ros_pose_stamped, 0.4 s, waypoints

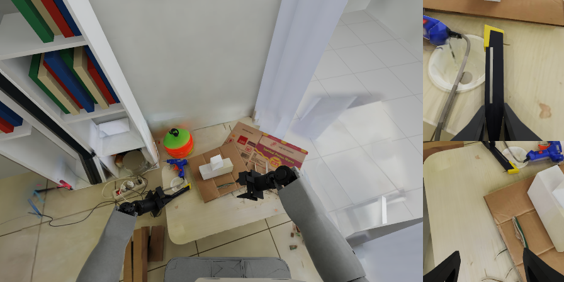R 426 -49 154, 1 71 -70, 100 0 1, 60. L 424 262 16, 43 -68 -59, -84 -54 0, 17. Base. Camera 161 60 990, 51 1 -86, 0 -100 0
right_pose: {position: {x: 0.4260, y: -0.0488, z: 0.1540}, orientation: {x: -0.652, y: -0.654, z: -0.277, w: 0.267}}
right_gripper: {position: 0.0600}
left_pose: {position: {x: 0.4244, y: 0.2624, z: 0.0157}, orientation: {x: 0.785, y: -0.426, z: 0.394, w: 0.217}}
left_gripper: {position: 0.0173}
base: {forward: 0.0000, left: 0.0000, turn_left: 0.000}

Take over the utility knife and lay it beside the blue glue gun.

right_pose: {position: {x: 0.4261, y: -0.0489, z: 0.1540}, orientation: {x: -0.652, y: -0.654, z: -0.277, w: 0.265}}
right_gripper: {position: 0.0611}
left_pose: {position: {x: 0.4311, y: 0.2611, z: 0.0184}, orientation: {x: 0.785, y: -0.426, z: 0.394, w: 0.217}}
left_gripper: {position: 0.0315}
base: {forward: -0.0004, left: 0.0000, turn_left: 0.000}
